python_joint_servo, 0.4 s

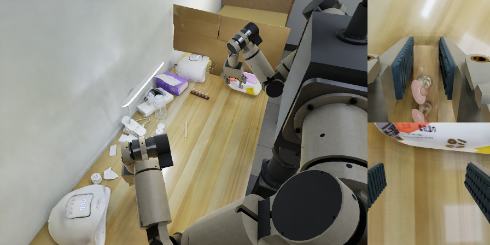R joints 130 -113 -92 -96 -65 129 63, 294 -376 96, -2 -50 -86, -100 3 0, 64. L joints -124 -79 144 -91 -36 87 8, 470 264 18, 12 -23 -97, -88 -47 0, 21. Camera 166 607 786, 27 -65 -71, -93 -38 0
right.servo_j([2.266, -1.978, -1.608, -1.681, -1.127, 2.256, 1.092])
right.gripper.move(0.064)
left.servo_j([-2.161, -1.378, 2.507, -1.582, -0.626, 1.526, 0.134])
left.gripper.move(0.021)

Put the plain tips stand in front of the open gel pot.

right.gripper.move(0.062)
left.servo_j([-2.164, -1.384, 2.512, -1.590, -0.624, 1.536, 0.122])
left.gripper.move(0.009)
